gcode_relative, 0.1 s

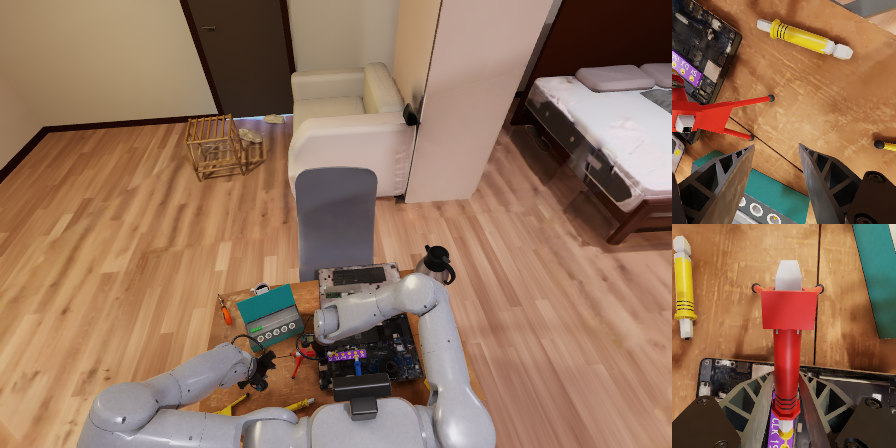R 312 117 89, -2 26 -97, 100 10 1, 18. L 258 279 129, 18 -29 -94, -53 78 -34, 36. Camera -90 41 1251, 66 -3 -75, -9 -100 -3

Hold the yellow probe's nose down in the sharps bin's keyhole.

T1 G91 G1 X0.5 Y-5.0 Z-2.9 A0.0 B0.0 C0.0 S0.0
T2 G91 G1 X-2.1 Y6.5 Z-5.9 A0.3 B-1.8 C-3.8 S35.9
